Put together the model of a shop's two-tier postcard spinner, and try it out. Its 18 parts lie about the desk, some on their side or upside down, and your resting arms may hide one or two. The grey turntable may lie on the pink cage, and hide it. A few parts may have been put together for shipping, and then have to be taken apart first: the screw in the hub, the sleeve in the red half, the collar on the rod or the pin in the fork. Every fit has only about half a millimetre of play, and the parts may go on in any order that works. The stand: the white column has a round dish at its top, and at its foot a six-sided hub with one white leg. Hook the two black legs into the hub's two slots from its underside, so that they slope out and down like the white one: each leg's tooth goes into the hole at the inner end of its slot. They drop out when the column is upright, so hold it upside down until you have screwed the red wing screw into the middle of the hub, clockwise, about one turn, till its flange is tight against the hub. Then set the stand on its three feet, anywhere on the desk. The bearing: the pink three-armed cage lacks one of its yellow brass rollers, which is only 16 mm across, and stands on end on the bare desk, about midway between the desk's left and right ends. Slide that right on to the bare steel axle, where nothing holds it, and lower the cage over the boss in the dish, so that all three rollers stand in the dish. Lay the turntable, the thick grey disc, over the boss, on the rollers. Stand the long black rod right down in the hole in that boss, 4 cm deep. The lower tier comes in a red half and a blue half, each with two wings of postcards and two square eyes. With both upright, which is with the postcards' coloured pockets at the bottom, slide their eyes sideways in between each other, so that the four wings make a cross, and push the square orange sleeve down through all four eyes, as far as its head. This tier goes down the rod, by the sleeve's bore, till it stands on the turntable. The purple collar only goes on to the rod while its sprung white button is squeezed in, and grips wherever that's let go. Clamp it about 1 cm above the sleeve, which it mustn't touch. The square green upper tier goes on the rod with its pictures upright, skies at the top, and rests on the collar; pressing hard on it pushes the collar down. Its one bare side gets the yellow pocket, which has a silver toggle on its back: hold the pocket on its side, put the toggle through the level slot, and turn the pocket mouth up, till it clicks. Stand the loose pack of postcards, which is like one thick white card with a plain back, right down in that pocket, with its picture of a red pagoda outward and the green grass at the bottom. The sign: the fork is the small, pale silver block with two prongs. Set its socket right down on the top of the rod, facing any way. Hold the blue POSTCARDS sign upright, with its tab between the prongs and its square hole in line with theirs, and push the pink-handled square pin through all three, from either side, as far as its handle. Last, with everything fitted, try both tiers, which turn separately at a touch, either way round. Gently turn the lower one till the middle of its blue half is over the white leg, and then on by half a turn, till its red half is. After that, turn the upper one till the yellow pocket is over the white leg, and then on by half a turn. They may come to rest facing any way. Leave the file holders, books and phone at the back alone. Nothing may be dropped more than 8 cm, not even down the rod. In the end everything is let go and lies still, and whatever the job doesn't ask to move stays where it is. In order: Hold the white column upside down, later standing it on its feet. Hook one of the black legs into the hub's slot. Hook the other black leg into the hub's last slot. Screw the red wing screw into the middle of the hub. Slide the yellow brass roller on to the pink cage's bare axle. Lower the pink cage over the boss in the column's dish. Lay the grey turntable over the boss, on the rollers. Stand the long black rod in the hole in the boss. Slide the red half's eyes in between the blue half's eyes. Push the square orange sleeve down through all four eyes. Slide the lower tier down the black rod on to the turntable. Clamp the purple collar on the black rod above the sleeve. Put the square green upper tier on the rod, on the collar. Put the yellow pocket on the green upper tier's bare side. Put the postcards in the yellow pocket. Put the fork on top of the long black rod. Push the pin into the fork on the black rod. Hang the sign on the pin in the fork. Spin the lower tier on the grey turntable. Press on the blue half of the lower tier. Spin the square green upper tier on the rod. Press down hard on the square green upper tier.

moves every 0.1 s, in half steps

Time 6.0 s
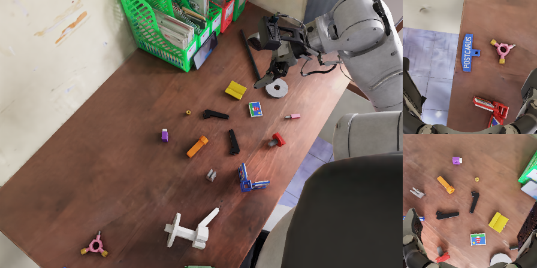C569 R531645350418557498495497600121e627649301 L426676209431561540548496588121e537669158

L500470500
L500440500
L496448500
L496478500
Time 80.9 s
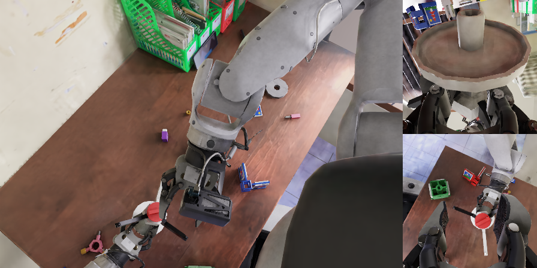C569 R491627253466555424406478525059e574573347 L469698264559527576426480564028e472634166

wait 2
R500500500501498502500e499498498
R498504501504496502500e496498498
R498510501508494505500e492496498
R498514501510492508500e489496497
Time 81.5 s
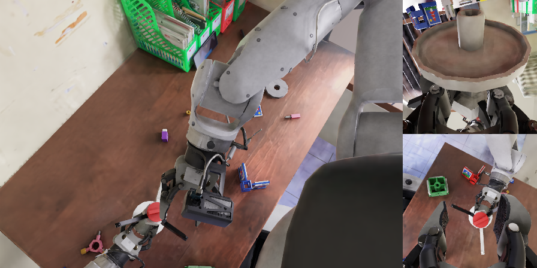C569 R491629254467557425406474521059e573572347 L469698264559527576426480564028e472634166

R500518500513488510500e486494497
R500522500516484514500e481492495
R498524501518480515500e478492495
R498530501520478514500e475492494
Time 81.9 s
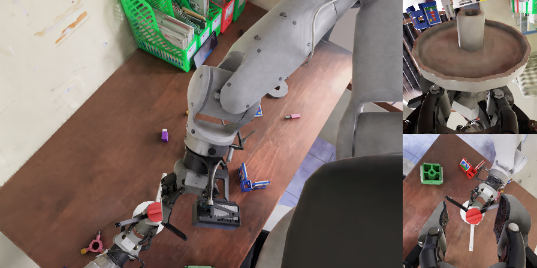C569 R491633254470563428408462506059e570571346 L469698264559527576426480564028e472634166

R498532501522476517500e472492493
R503536501523472519500e471492492
R504538502525470518500e469492491
R502540503527468517500e466492490
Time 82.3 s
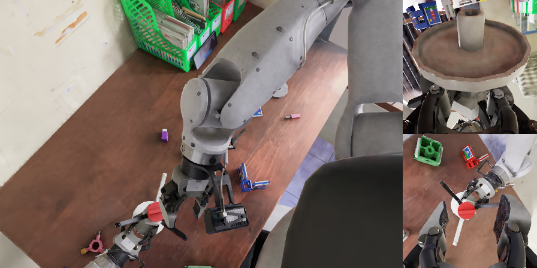C569 R492641255475571435415451480059e565569345 L469698264559527576426480564028e472634166

R502542503528464518500e462494488
R503544505529464517500e462494488
R502544508529462517500e459496487
R500544507529460517500e459498487
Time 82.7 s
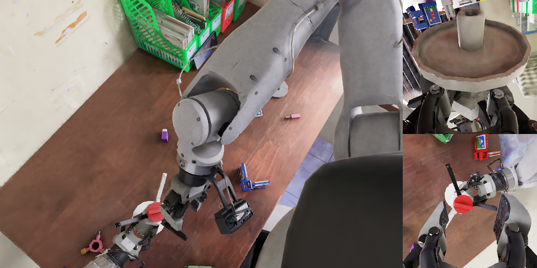C569 R492650257480581445433448448059e558568342 L469698264559527576426480564028e472634166

R498544508529460517500e458498486
R497544511531460516500e457500484
R496542512530460514500e457502484
R492538510528460515500e457504484
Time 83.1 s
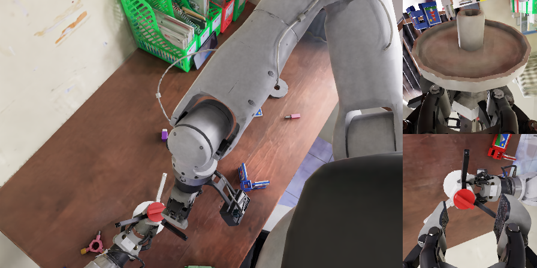C569 R491658260483590459459456420059e550568339 L469698264559527576426480564028e472634166

R488536512528462515500e459506483
R486534511528464515500e459506483
R482530509527464514500e461508482
R481526507524466513500e462508484
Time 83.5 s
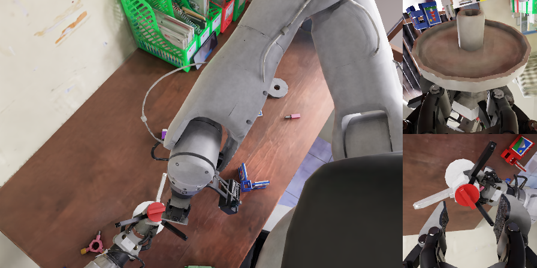C569 R488665264481595474487471405059e543569336 L469698264559527576426480564028e472634166

R477522505526468515500e465510484
R479520504523470514500e466510483
R478516499520474514500e469510484
R477514500519478512500e473510486
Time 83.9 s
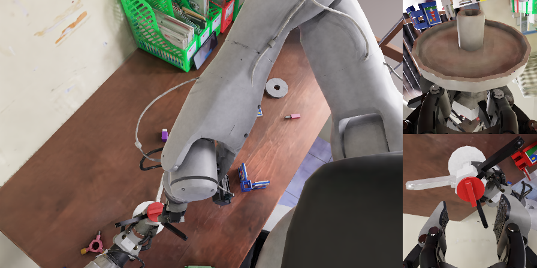C569 R482668265475596485509487401059e537571333 L469698264559527576426480564028e472634166

R478510495516478511500e474510485
R479508496513480510500e478508488
R483506496511484507500e482508490
R485506495509490506500e486508492
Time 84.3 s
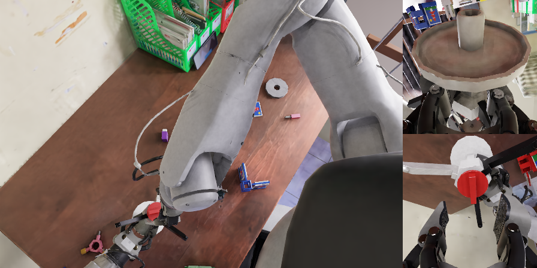C569 R478669265469595491522498402059e533572331 L469698264559527576426480564028e472634166

R488504496506492506500e489506493
R495502496504494502500e493504497
R498502497e496502498
hold
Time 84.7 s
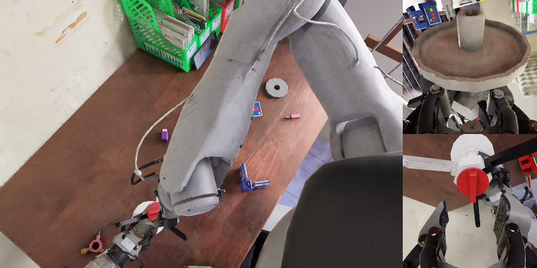C569 R477669265468594492525500403059e532573331 L469698264559527576426480564028e472634166

hold
hold
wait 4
R497502499498500501460
R497504499498502501460
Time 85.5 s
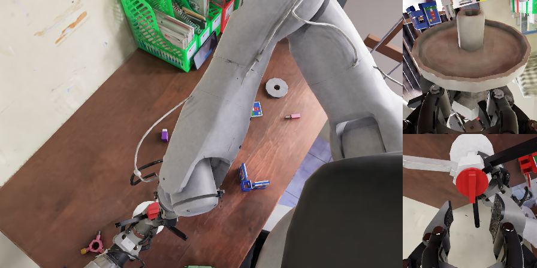C569 R477670265468594492525500403038e531573330 L469698264559527576426480564028e472634166

R497506499499502503472
R496508498499500503491e495490489
R498508497e496484486
R498506501
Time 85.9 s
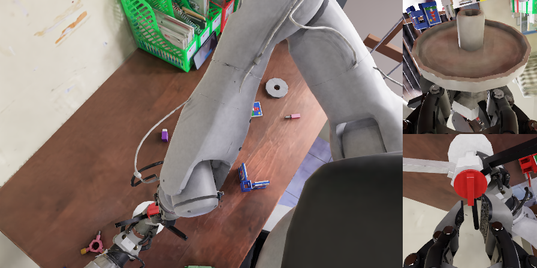C569 R477671264467594491524500403020e531572329 L469698264559527576426480564028e472634166

R497508502
R496510500
R497512499
R497512499e493488485
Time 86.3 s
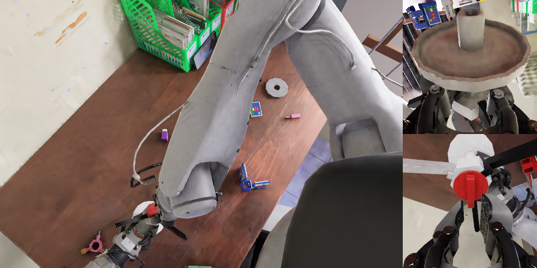C569 R476673264467594491524500403020e530572328 L469698264559527576426480564028e472634166

R498512501e494484483
R496508505
R495506503
R496506500
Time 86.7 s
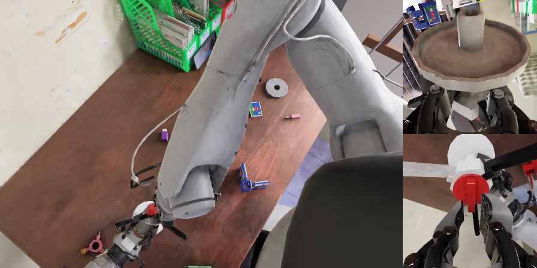C569 R475675264466594492524500403020e528571326 L469698264559527576426480564028e472634166

R498508501
R498510501e494490487
R498510501e495488484
R495506503
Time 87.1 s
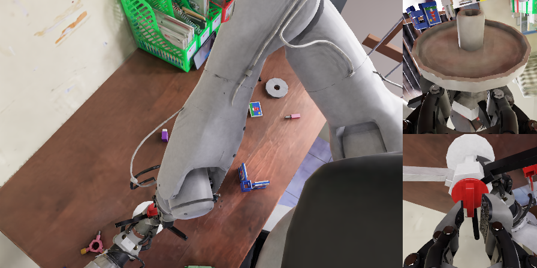C569 R475677264467594491525500403020e527570324 L469698264559527576426480564028e472634166

R497506502
R497506502
R498506501
R498504501
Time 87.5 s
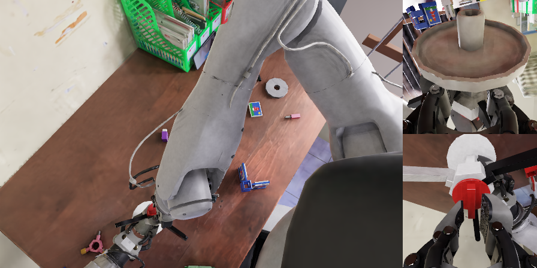C569 R474677264466594492524500403020e527570324 L469698264559527576426480564028e472634166

Re499492491
Re499492491
hold
hold
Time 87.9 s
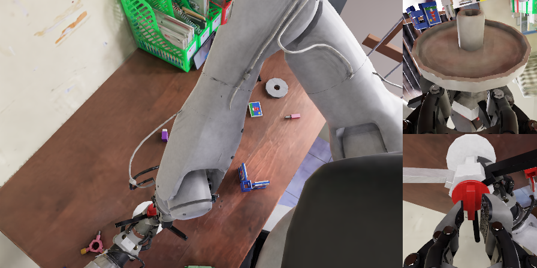C569 R474678264467594492525500403020e527570323 L469698264559527576426480564028e472634166

hold
hold
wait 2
R502502499483546496500
R502502499467592492500
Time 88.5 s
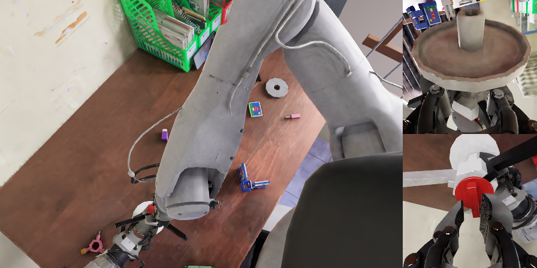C569 R473677265465593494501494400020e527574326 L469698264559527576426480564028e472634166

R505506492456604489500
R506508491456604489500e506572536
R507508496456608489500e500520507
R502504503458622488500
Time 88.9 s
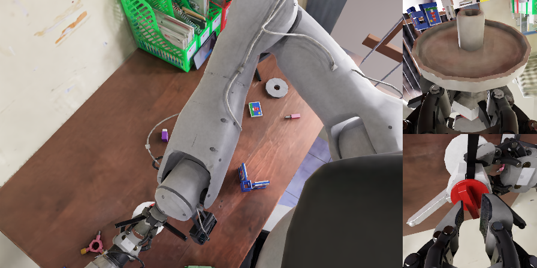C569 R473678262465593490440470426020e528588334 L469698264558528576426480564028e472634166

R503504505456632485500
R506504506453634484500
R507504503456626485500
R506506501461608486500
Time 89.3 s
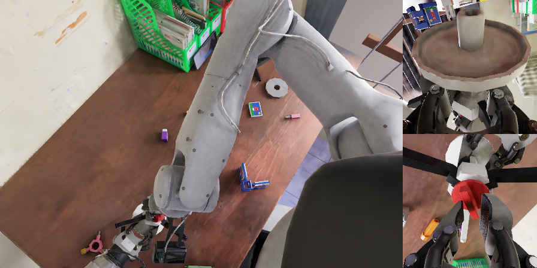C569 R473678263465593492407466512020e528593335 L469698264559528576426480564028e472634166

R501504497461604491500
R502504499460604492500
R503506498459602490500
R502506496460604489500e510552508
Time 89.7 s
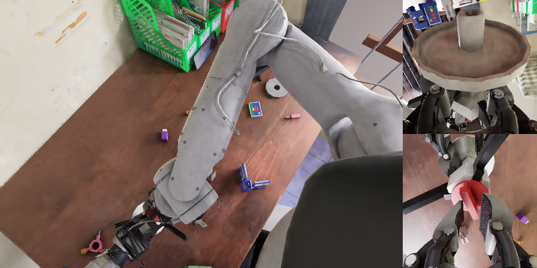C569 R472678263465593493445485582020e529601337 L469698264559527576426480564028e472634166

R501504494459604490500e510562505
R498504513463606493500
R505504497475560494500
R495500515477582493500e479366470
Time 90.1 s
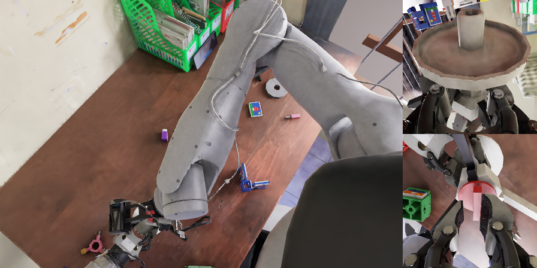C569 R472679261466593489490509599020e529601337 L469698264559528576426480564028e472634166

R494498518469612491500e487416480
R495500519459640487500e494460490
R499502524453664482495e497478495
R507508534464642480495e498486497
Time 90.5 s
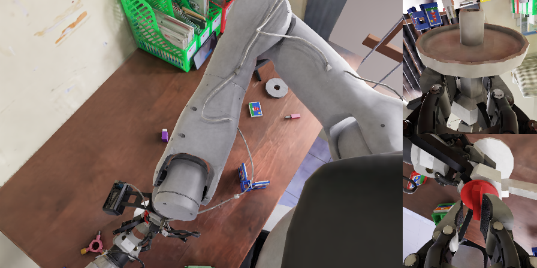C569 R470678259463592485529527592021e528594335 L469698263559528576426480564028e472634165

R510508539477616481495e498488497
R500500500500500500506 L503498505
R500500500500500500500 L503498505
R501498502496514498500 L502496503
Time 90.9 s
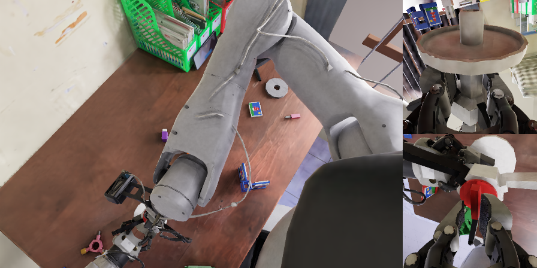C569 R470678260463592485545531583018e528593335 L469698264558528576426480564028e472634165

R501500497496508500500 L502498503
hold
hold
R500498496
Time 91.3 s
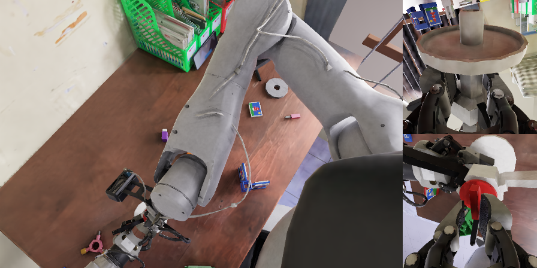C569 R470678260463592486547532582018e528594335 L469698264558528576426480564028e472634166

R500498496
R499500498499512498500
R499500498500526496500
R498500497500532493500e475468471
R498500497500532493500e474454465
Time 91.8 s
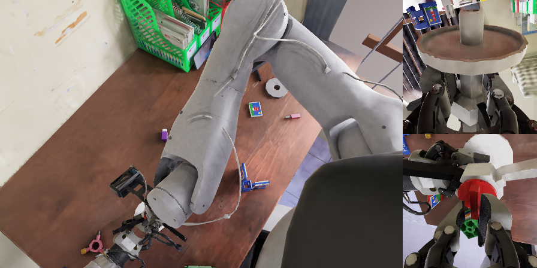C569 R470678260465593492564530571017e525592332 L469698264559527576426480564028e472634166

R496498500501530494500
R495498503501530494500
R497500502500530493500e483476473
R497500502499530494500e483476473
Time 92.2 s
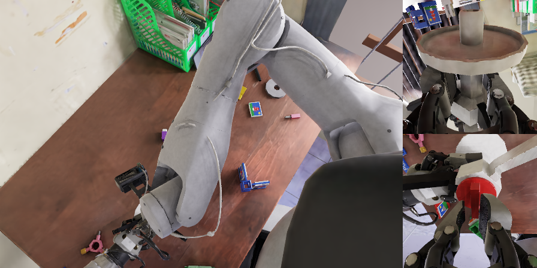C569 R471678260470595498580526554017e522587327 L469697264559527576426480564028e472634166

R496500505500532493500
R498500504499532491500
R497500502498530492500
R496500500496530493500
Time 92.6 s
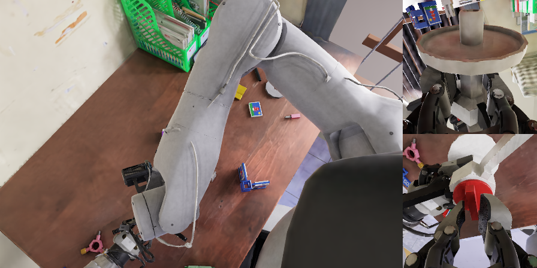C569 R471679261476597503592521534017e519585324 L469697264559527576426480564028e472634166

R497500499493534497500
R497500499493536500500
R502502499491536501500
R501502497491536501500e500532512
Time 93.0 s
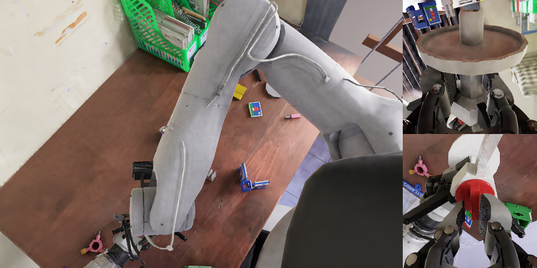C569 R470678262477597504597523508017e519587323 L469698264559527576426480564028e472634166

R502502499491536501500e502540515
R504504495488536500500
R503502498490536499500
R504502500491536501500
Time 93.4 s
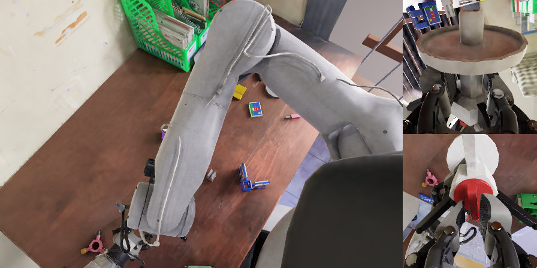C569 R470679261477597504595523480017e519592325 L469698264559527576426480564028e472634166

R502502499491536501500e503540512
R504502500491536501500e504548514
R504504495488538500500
R503504498490536499500
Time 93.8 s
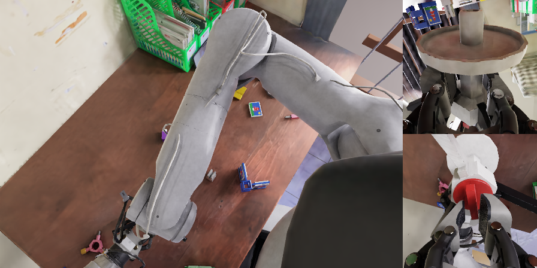C569 R471679261477597504586522454017e520599327 L469698264559527576426480564028e472634166

R503502498490536499500
R502502499491536501500e504540507
R500502500491536501500e505546509
R500500500500500500500
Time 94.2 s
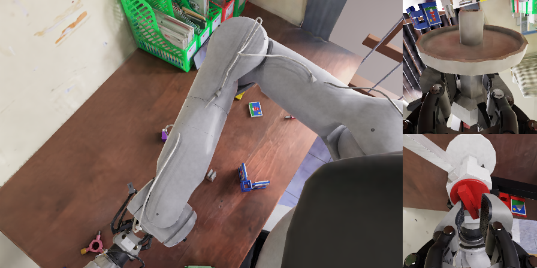C569 R471679261477597504574520436019e520604328 L469698264559528576426480564028e472634166

R500500500500500500500
R501500502498510501500
hold
hold
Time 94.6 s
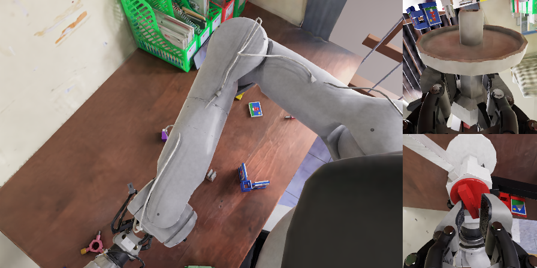C569 R471679261477597504573520435019e520604328 L469698264559528576426480564028e472634166

hold
R500500500500500500514
R500500500500500500508
hold
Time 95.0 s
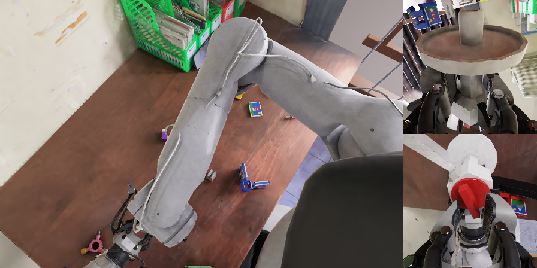C569 R471679261477597504573520435028e520604328 L469698264559528576426480564028e472634166

hold
hold
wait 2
R504476500
R511452498
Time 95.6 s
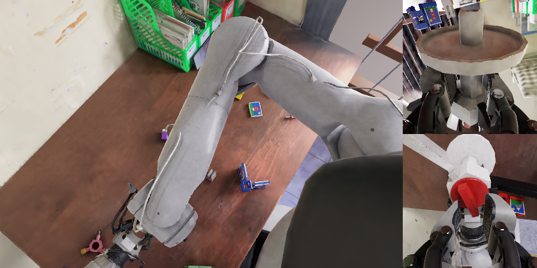C569 R472676261478597504573520435027e520603328 L469698264559528576426480564028e472634166

R512436497
R511434498
R503460498
R499484498e500502500
